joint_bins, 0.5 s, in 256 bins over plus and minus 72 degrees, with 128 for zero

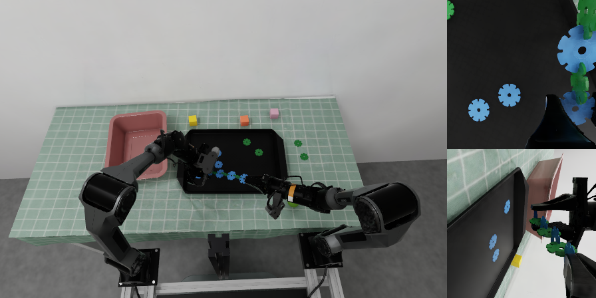R joints 14 86 -7 -52 -61 -87, 206 -81 150, 45 84 -29, -1 33 94, 1. L joints -27 103 -65 -34 50 109, 278 53 91, -5 -43 -90, -90 41 -15, 31. Camera -111 20 932, 49 -3 -87, -8 -100 -1

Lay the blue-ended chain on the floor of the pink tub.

128 128 128 128 128 128 42 128 128 128 128 128 128 59
